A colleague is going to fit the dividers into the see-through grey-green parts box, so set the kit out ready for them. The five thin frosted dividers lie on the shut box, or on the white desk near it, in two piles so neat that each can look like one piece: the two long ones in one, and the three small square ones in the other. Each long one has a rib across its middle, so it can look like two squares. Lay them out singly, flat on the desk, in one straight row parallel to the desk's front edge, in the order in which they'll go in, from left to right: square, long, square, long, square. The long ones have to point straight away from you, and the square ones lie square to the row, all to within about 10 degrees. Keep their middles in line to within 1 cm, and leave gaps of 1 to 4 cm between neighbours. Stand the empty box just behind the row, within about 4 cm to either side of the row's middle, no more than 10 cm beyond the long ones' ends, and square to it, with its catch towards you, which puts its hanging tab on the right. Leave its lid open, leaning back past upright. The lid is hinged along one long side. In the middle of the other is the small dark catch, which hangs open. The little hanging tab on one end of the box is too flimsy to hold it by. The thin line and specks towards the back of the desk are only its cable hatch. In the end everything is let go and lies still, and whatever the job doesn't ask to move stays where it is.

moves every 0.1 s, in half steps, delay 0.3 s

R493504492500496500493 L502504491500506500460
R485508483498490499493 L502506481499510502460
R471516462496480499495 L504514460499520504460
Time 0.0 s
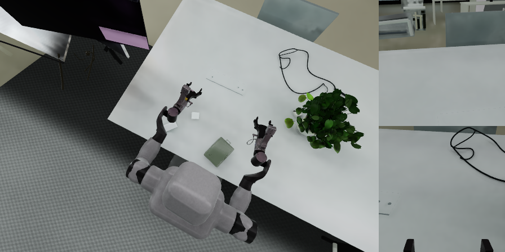C576 R610784329529526592595502469071e557779195 L510784383554527580583502444071e432777264

R461522446494472498500 L508518442499528504466
R455528434492468497500 L505524433499534507477
R452532429492466497500 L507526427498536509490
R450530427491466495500 L506526425498536509500
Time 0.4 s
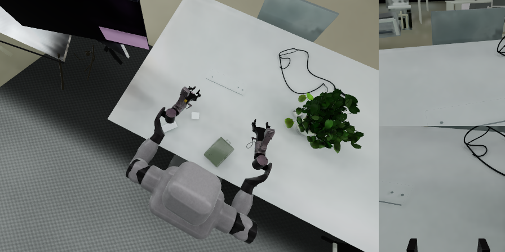C576 R604786323516528595598501483065e559777188 L512786375564529571574502433016e426776263

R450528425490464497500 L507526424498538506500
R449522426491464498500 L506526425498538506500
R452520429492466497500 L506528428498536509500
R449520429492464497500 L506528428498536509500
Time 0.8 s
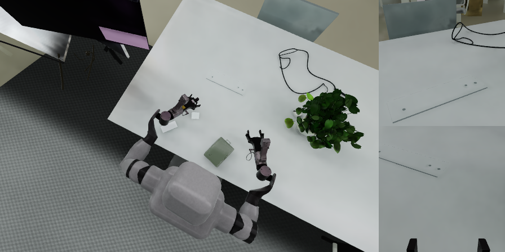C576 R592791309492533594600499508065e565772174 L514790360579532552553504416002e415772262

R449520426492464497500 L506528425498538506500
R450524427491464495500 L504528427498538506500
R449530429490464497500 L506530428497536508500
R449538429491464498500 L506528428498536509500
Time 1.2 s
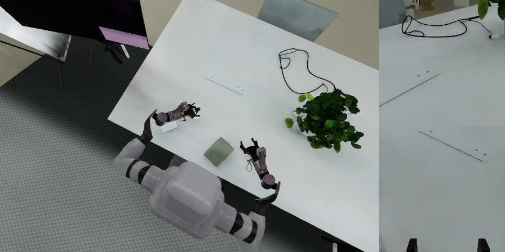C576 R582795294470537588594498534065e571765163 L516795345589536528528505404002e408767265

R450546427491466498500 L506526428499538507500
R452548431491468498500 L508524429499538507500
R454546436492468497500 L506524431499536507500
R466534453494476498500 L508524429498536506500
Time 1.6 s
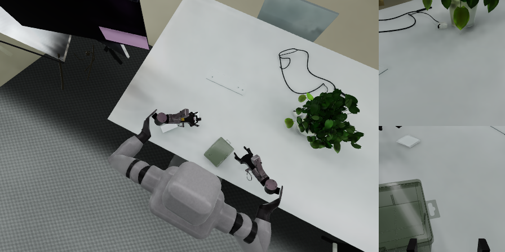C576 R571801280449543575582498557065e576759158 L518800329591541503502504400002e405764268

R478522467496484499500 L508526429498536506500
R490512484497492500500e517486498 L508524435498536506500
R497506495e514488498 L506520438499534504500
L506514457500524503500
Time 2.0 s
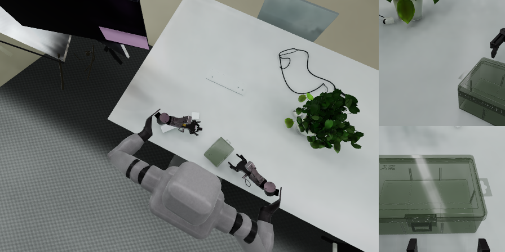C576 R564808271438546563571500570065e579756156 L520805314587544478475502403002e405763273

L506510469500514503500
L504504488500506503500e500494516
L502502497e498492512
hold
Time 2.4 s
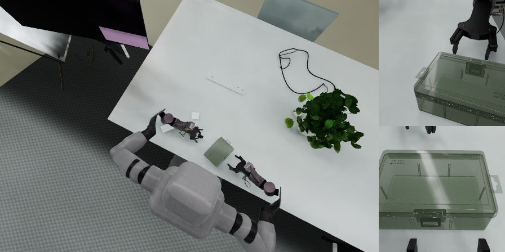C576 R563809270437547562570501571065e581755156 L520808304580547463458500409002e408763277

hold
hold
hold
hold
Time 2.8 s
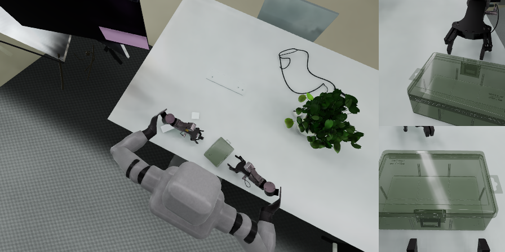C576 R563808270437547562570501571065e580755156 L521808304580547462457500410002e408763278

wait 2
R482512496 L509506492
R464524494 L520512485
R451526497 L535522472
R451522504502502501500 L547528463
R462510513 L543524462
R471502518 L536518467
R485488516 L523512480
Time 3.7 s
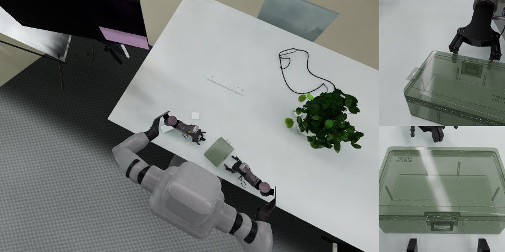C576 R556813270438547563571500570065e578756156 L526813300580548463458500409002e411765277

R490476510 L514506486
R495468503 L507502495
R499468502 L504500495
R498464503
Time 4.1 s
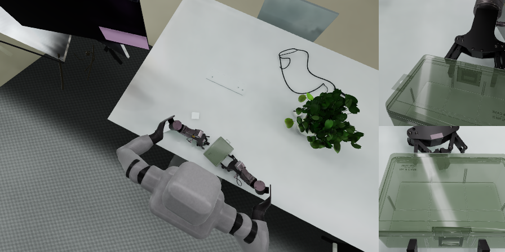C576 R552812272438546563571500570065e576757156 L531815295580547463457500410002e414767276

R493458505
R486454512
R482456516
R473456527
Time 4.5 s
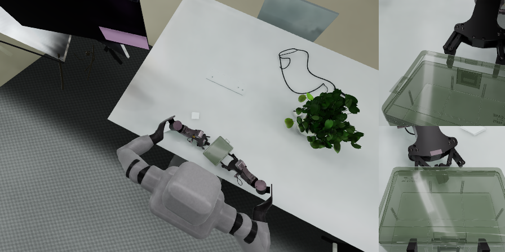C576 R552805273438546563571500570065e577757155 L531815295580547463457500409002e414767276

R465456534
R456448542497498495500
R453440547492498491500
R445440556488498486500
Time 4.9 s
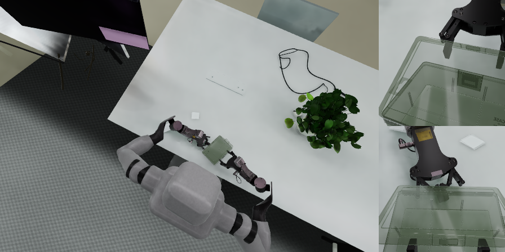C576 R547797278438547563571501570065e579758159 L531816295580547463457500409002e414767276

R440450562486498482500
R435466569486496479500
R432480569483496479500
R434498567483498479500 L486492514
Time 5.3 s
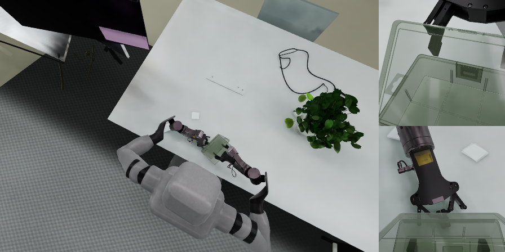C576 R537789287443560557572502570065e583764173 L531816295580548463458500409002e414767276

R438514566485498480500 L473482527
R455522544488496486500 L448470556
R472524526492498491500 L433460572e461458536
R515512481494500495500 L426456584e460450540
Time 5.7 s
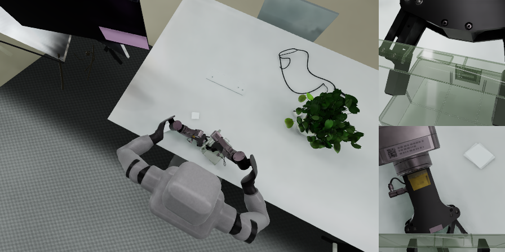C576 R526790300453574548572500570065e584769197 L529814296580547462457499410002e412766277

R542498441e507500437 L423458584
R579500423e534482399 L439468567
R584506413 L456476552
R572510429 L476488527e487472523
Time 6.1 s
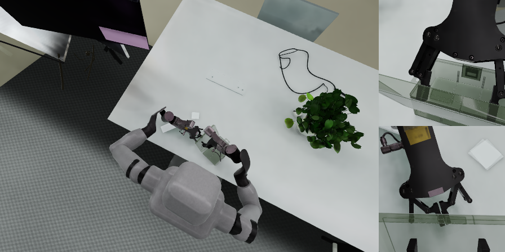C576 R527792298455578544570500571065e580771200 L516805310580546461457499410002e406759282

R554508445 L490496515e490474523
R526504470e518478461 L493504505
R510502487e517484485 L496502505
L497500508
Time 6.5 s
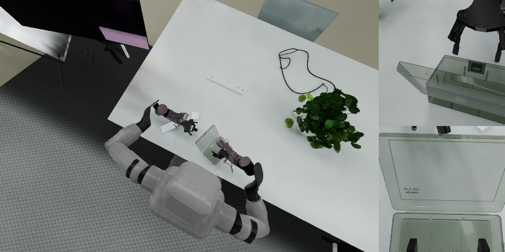C576 R541793284456578544571500571065e585767184 L511802315580547462457500410002e403754285

L497500508
L498500503
L499500502
hold
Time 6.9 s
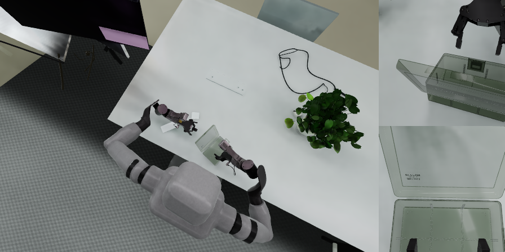C576 R542793283456578544571500571065e587765180 L511802316580547462457500410002e403753286

hold
R500500500500496500474 L488500503500498503540
R503502500498490499474 L476502504501496508540
R507504501500480497482 L452504505502490520540
R510504500501470496500e559460526 L435502507503486525531
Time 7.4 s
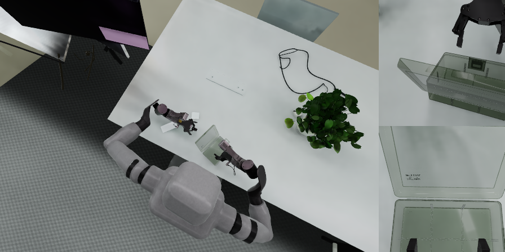C576 R542793283455578544570500571057e588764181 L510802316580548463458500409012e401751286

R516504500499466494500e569450532 L419504509504484531519e440418496
R524506501500464490500 L413506507504482534509e443406495
R522504502501462493500 L408506506504482537500
R519504502499462494500 L411506506503482535500
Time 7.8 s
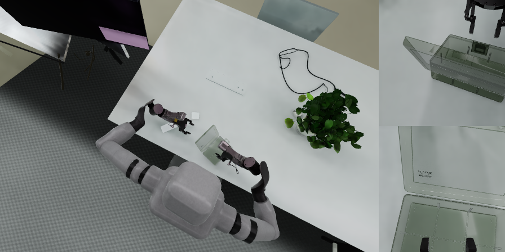C576 R543794282449579534555499583039e595760185 L499802319574560471467495406061e393741285

R519504502499464494500e542456544 L410506508504482534500
R518504504502464494500e542452544 L410506508504482534500
R526506503502464491500 L407506505503484538500
R520504501499462494500 L407506505503484538500
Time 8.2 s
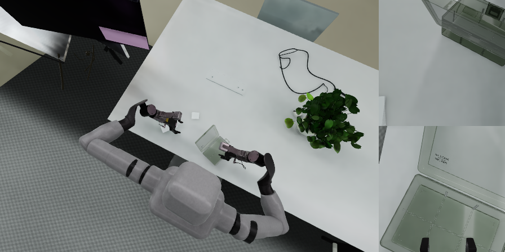C576 R545794281444580519530498595039e603753193 L481803322562577483483492402062e386721285

R516502502499462494500 L408506506503482535500
R520502503501462493500 L407508505503482535500
R523504503501464493500 L408504506504482537500
R523504503501464493500 L411502509503482535500
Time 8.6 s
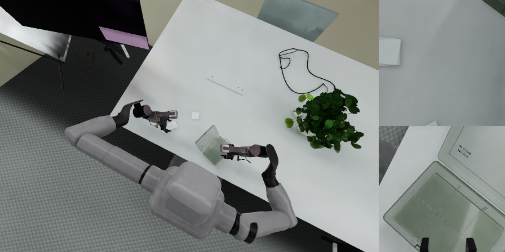C576 R548796281444582504503497600039e609744202 L463804324543590493499492400062e386698288

R520502503501462493500e518428561 L417500508502484532500
R519502505501462493500e511428563 L421500509505484529500
R522502505502462491500 L442500505504488521500e496496489
R520502503501462493500 L463502501502492514500e490510490
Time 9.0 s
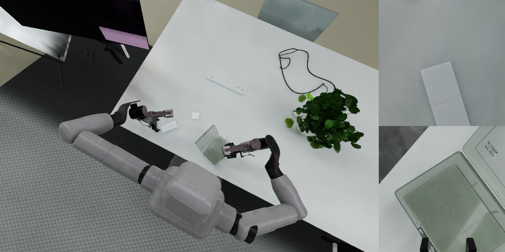C576 R551797280447584490476497597039e613733213 L445804326520598499514496401062e388687288

R519502502499462494500e493438561 L490502500499496504500
R520502503501462493500
R522502505502464491500
R516502502501466493500
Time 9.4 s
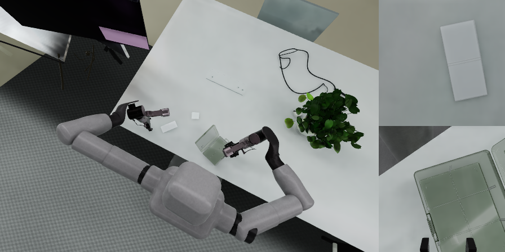C576 R554798280454586476451498587039e613721224 L437804327509600502520500402062e388685286

R513502503499476494500
R509500502500484497500 Le492514494
R507500501501492498500e493476515 Le492512494
Re495482509
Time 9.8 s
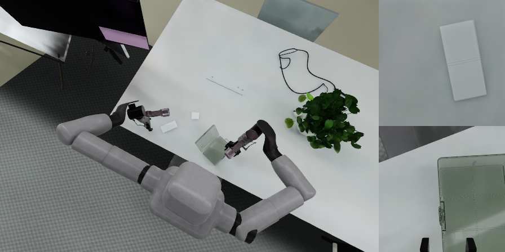C576 R557798280464588468433500574039e611713232 L437804327509600502520500402062e388685286

R504498501
hold
hold
hold
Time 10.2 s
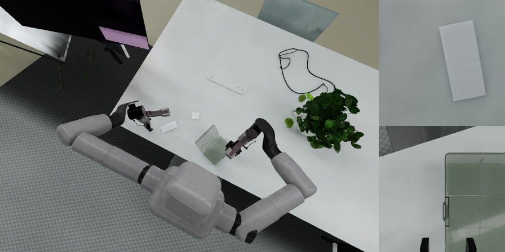C576 R558798280466588467431500572039e610710235 L437805327509600501520499402062e387686286

hold
hold
hold
R500512500
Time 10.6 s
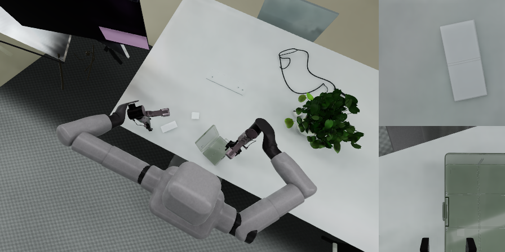C576 R558798280466588467430500572039e610710235 L437804327509600502520500402062e387687286

R500526500
R500544500
R501554498e484498526
R500554497e482490529
R506544499
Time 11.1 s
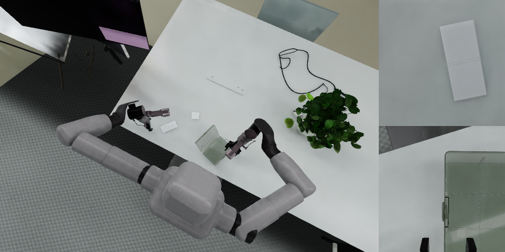C576 R558802281466588467430500571039e609711236 L437804327509600501520500402062e387687286

R504530501
R503522500
R503512500e492490514
R500506500e493486512
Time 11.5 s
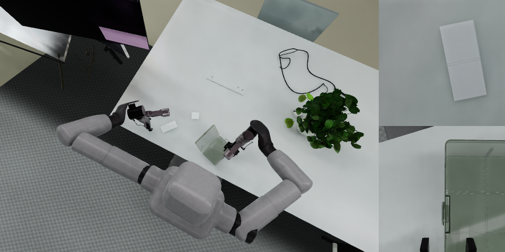C576 R557811280466588467430500571039e607711240 L437804327509600501520500402062e387687286

R504500501
hold
hold
R500500503500500500461
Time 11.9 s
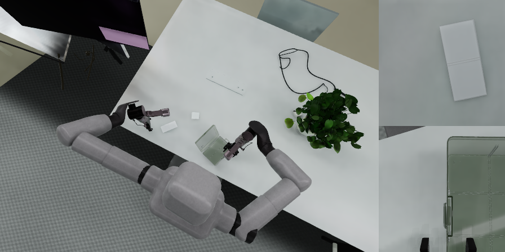C576 R557813280466588467430500571039e606711241 L437804327509600501520500402062e387687286

R502500501500500500461
R502500501500500500473
R500500500500500500493
hold
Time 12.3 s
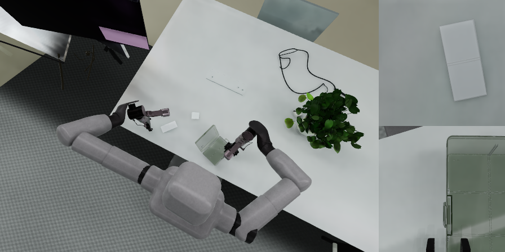C576 R558813280466588467430500571007e606710241 L437804327509600501520500402062e387687286

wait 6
R500494500
R500486500
R501476506500506500500
R500470513500512500500e498464503
R499476524500524500500e498466503
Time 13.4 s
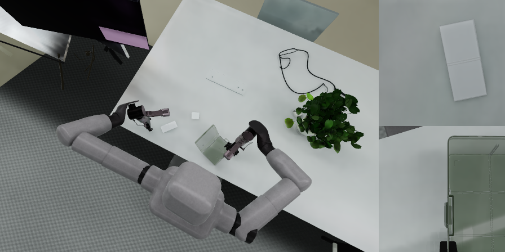C576 R558812280466588466430500571001e606709241 L437804327509600501520500402062e387687286

R501484531500530497500
R497490536500536500500
R497494539500538500500
R496496540501538498500
